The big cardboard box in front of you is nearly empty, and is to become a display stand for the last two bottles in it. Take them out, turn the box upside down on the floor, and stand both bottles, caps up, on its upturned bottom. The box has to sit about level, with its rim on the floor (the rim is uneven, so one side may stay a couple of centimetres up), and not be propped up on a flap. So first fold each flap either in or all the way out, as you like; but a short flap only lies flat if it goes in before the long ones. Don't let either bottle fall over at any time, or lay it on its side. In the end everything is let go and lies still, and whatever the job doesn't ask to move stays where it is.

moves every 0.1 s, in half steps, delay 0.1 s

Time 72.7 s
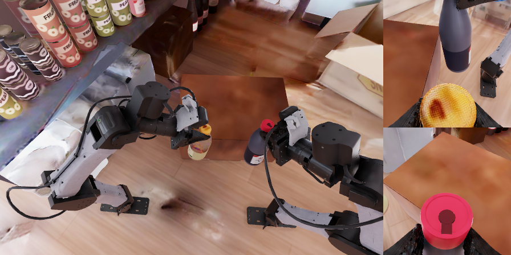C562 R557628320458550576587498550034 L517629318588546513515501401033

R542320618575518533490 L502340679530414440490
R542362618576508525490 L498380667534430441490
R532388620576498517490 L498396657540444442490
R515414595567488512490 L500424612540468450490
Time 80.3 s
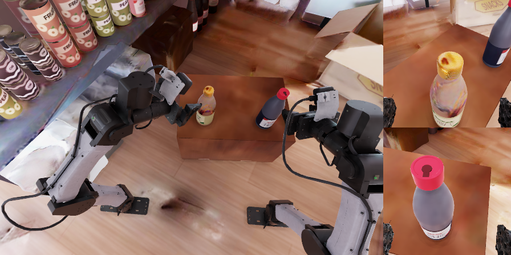C562 R582630335483550585598499519083 L505625343575537556559503419083

done
